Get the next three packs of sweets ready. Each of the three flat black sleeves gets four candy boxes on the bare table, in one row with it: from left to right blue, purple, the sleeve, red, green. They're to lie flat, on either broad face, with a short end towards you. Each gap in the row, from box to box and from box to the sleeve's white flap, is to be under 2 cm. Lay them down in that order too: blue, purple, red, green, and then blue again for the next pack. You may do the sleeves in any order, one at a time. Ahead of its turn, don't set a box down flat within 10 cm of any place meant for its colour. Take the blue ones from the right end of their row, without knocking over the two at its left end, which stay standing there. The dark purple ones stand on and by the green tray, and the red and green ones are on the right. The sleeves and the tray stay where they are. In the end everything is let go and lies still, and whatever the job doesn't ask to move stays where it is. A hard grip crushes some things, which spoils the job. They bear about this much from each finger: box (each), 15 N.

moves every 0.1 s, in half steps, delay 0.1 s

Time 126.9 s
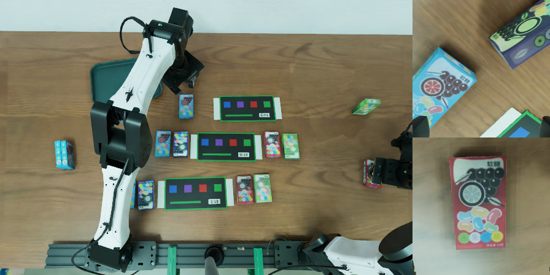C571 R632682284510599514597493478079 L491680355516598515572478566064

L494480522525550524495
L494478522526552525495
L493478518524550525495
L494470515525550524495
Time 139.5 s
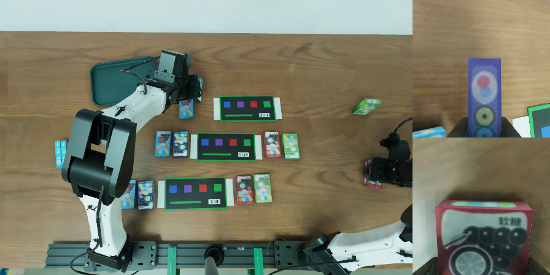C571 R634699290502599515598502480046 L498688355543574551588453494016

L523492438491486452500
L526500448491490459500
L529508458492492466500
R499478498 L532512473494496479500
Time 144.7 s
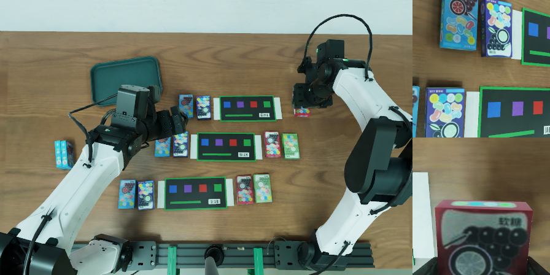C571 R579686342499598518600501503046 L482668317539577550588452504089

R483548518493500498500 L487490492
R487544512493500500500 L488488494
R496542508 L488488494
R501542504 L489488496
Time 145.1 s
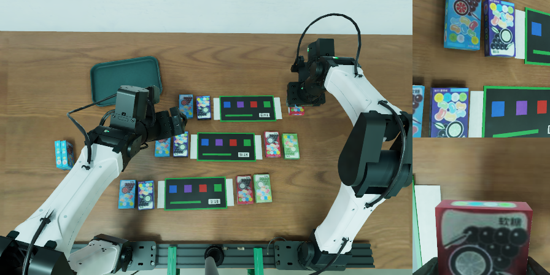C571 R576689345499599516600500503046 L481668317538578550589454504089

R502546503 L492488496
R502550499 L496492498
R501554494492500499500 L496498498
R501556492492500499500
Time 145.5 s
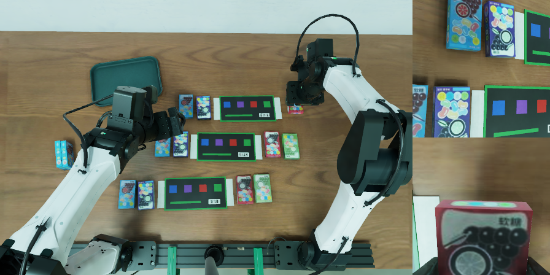C571 R576690346499598518600500503046 L480666316538577551589454503089

R502554489492500499500
R502548486492500499500
R501548482489500498500
R503548480489500498500
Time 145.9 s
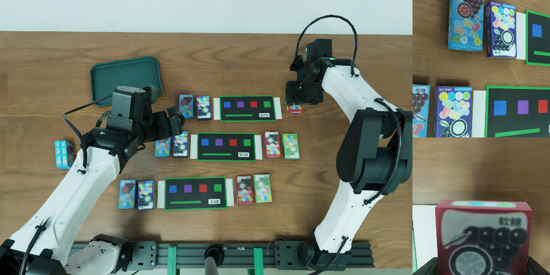C571 R576691348499598519600500503046 L480666316537577551589454504089

R503548480489500498500
R503548480489500498500
R501542482490500500500
R502524489494500499500
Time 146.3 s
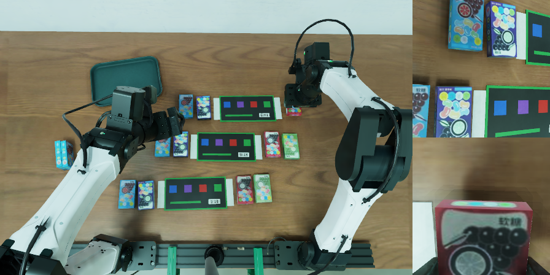C571 R576695346499599516600500503046 L480666316537577551589454504089

R500506497
hold
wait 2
R498506501
R497514500
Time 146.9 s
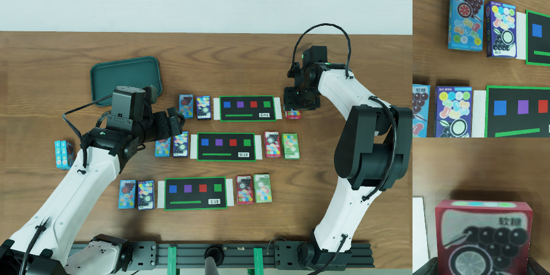C571 R577697345500599515600500503046 L480666316537577551589454504089

R496514498498500501514
R496510495497500500514
R498506497498500501508
R499504498
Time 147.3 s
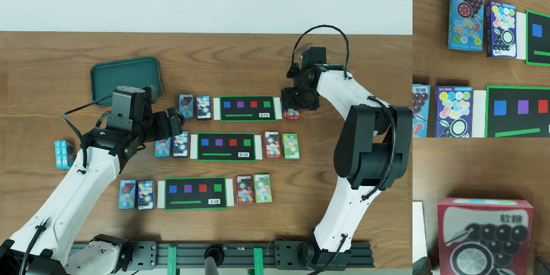C571 R576698345500599515600500503059 L480666316537577551589454504089

R500504497
R500504497
R500492503
R500480507
R500460510
R500440517
R510424517511502502500
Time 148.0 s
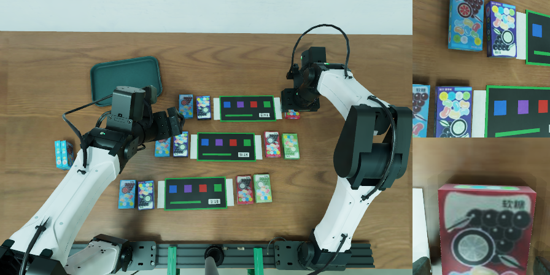C571 R576697344500599511600500503059 L480666316537577551589454504089

R520414513518502501500
R543418500530502500522
R566422485542502499522
R582440473544502499511
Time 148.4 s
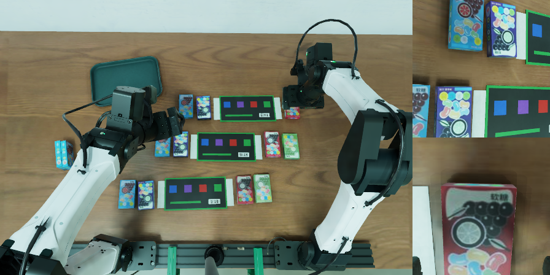C571 R579691344500598520600499502076 L480666316537577551589454504089

R582458463540500500500
R575466461540496500500
R571468461541494501500
R569466463543494500500
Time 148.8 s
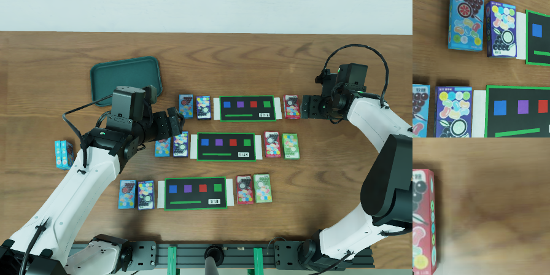C571 R594689338503591542600498497081 L480666316537577551589454504089

R568464464543494500500
R565466463543492500500
R563466465543492500500
R562468466543490500500
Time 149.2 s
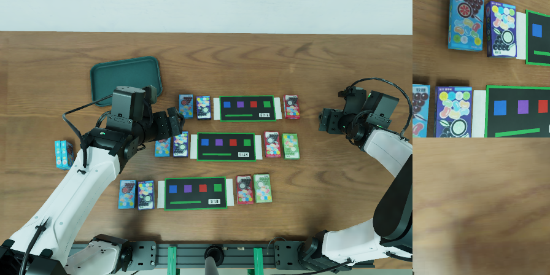C571 R607687332505579561600498494081 L480666316537577551589454504089

R560468467544490499500
R557468467544490499500
R552470469543488500500
R529478478530488503500
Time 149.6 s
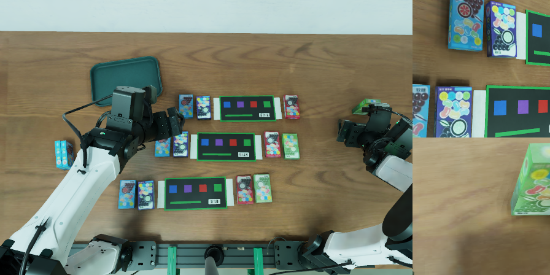C571 R621685326508561578600498491081 L480666316537577551589454504089

R520492480522488503500
R518494481521488504500
R524494479520492503500
R521494482517492502500
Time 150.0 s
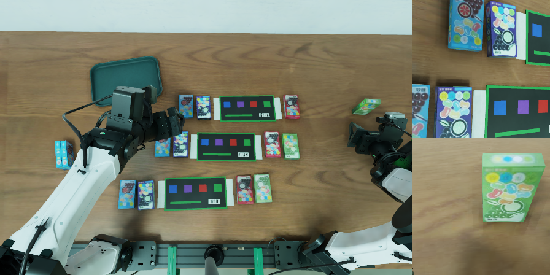C571 R627683323507550586600499492081 L480666316537577551589454504089

R507492490514492502500
R506494498514492502500
R505496504516494501500
R511500504515496504500
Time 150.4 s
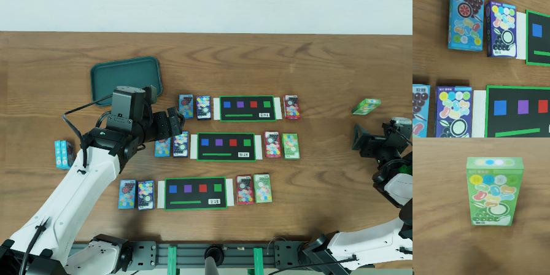C571 R630683322506543590600498494081 L480666316537577551589454504089

R511502504515498506500
R512500503515498506500
R512498503515498506500
R508498501509498506500
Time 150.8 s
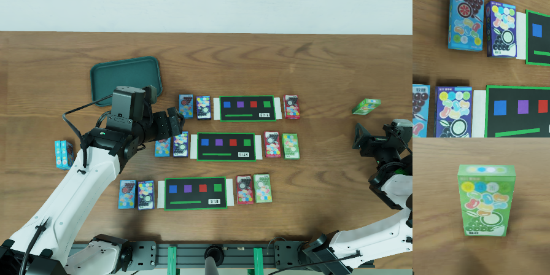C571 R632683324506535594600498494081 L480666316537577551589454504089

R506496501506498505500
R506490501
R506488501
R507490500
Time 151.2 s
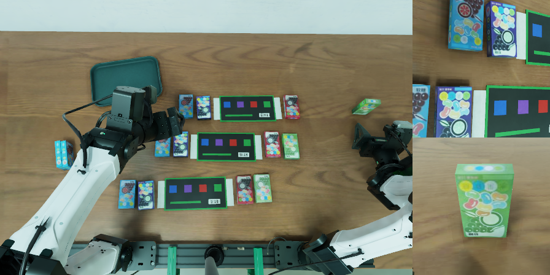C571 R632684324505533594600500494081 L480666316537577551589454504089

R507490500
R507490500
R507490502
R505492504
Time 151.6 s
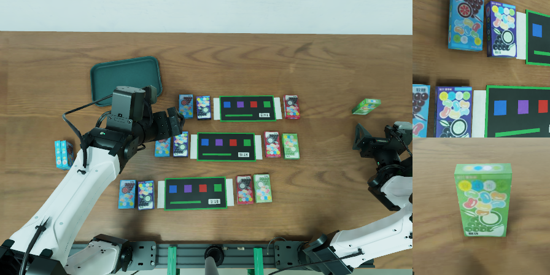C571 R632684323505532594600501495081 L480666316537577551589454504089

R505492504
R505494504
R504494502
R501496502
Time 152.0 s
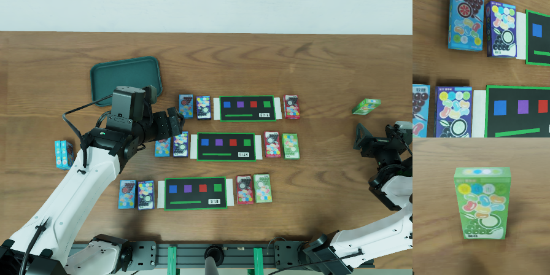C571 R633683324504532595600501495081 L480666316537577551589454504089

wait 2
R503498530
R503500558
R504504552
R496520548495502504500
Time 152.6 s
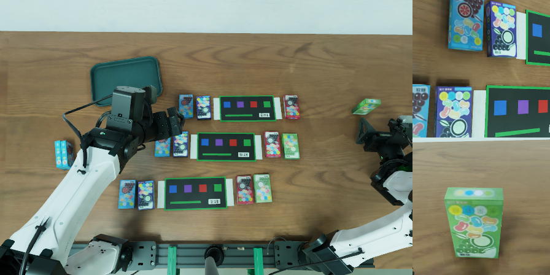C571 R634681329504529596600499496082 L480666316537577551589454504089

R499526541494502505500
R498528544494502505500
R495524534495502504500
R495526526495504504500
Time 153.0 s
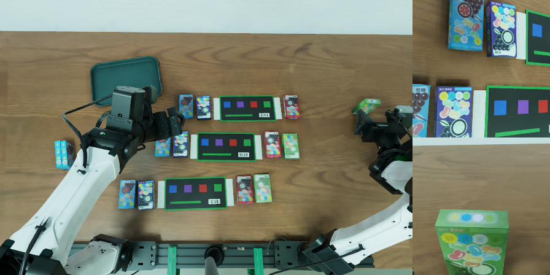C571 R635683336504529596600499496082 L480666316537577551589454504089

R495528524495504504500
R496526521494502502500
R496522521
R497518520
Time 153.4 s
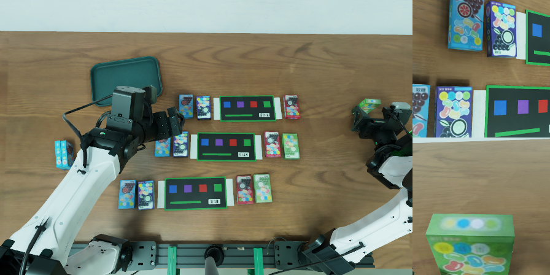C571 R635685339504530595600500496082 L480666316537577551589454504089

R494524519
R493526518
R492524513
R492520509
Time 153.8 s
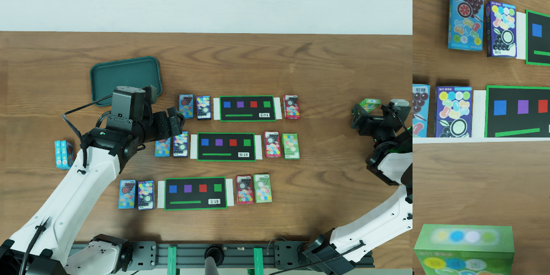C571 R635686342504530595600500496082 L480666316537577551589454504089

R492516506
R494516505497502502495
R494516505497502502495
R494516505497502502495
